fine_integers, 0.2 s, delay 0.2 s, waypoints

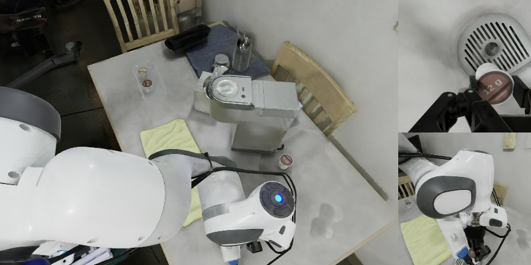R 478 -284 82, -2 3 -100, 32 95 2, 47. Camera 291 -336 888, 27 44 -86, 86 -51 0
47811,-28374,8188,-5043,-30738,-330,4713

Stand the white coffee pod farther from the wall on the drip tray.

47994,-28583,7419,-5393,-30924,-10,707
